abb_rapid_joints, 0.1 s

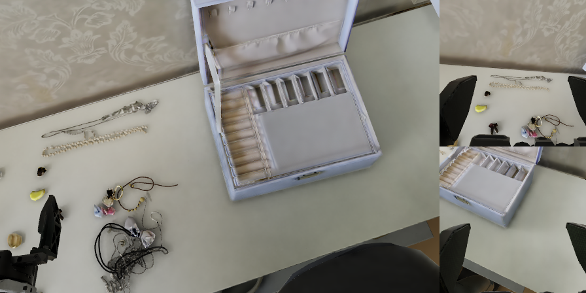R joints 10 -36 -68 -49 17 73 83, 173 -271 203, 74 36 -57, 40 -91 -5, 82. L joints -5 34 44 -23 -46 53 -30, 296 271 163, 93 -28 -24, -21 -93 29, 82. Camera 108 81 769, 30 -10 -95, -32 -95 0
T_ROB_R: MoveAbsJ [10.2,-35.9,-67.8,-49.4,16.5,73.4,83.4], vmax, fine, tool0;
T_ROB_R: g_MoveTo 81.8;
T_ROB_L: MoveAbsJ [-5.2,33.9,43.6,-22.7,-45.8,53.2,-30.0], vmax, fine, tool0;
T_ROB_L: g_MoveTo 81.8;

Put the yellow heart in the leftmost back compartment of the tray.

T_ROB_L: MoveAbsJ [-11.3,37.4,34.1,-17.9,-51.5,56.5,-15.6], vmax, fine, tool0;
